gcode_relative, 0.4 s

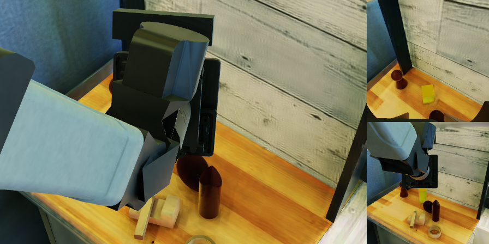R 362 124 115, 72 45 -53, 53 -85 0, 56. Camera 28 -160 627, 51 41 -76, 62 -78 0

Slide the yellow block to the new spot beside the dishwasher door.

G91 G1 X12.5 Y5.2 Z-15.3 A0.0 B0.7 C1.7 S55.8
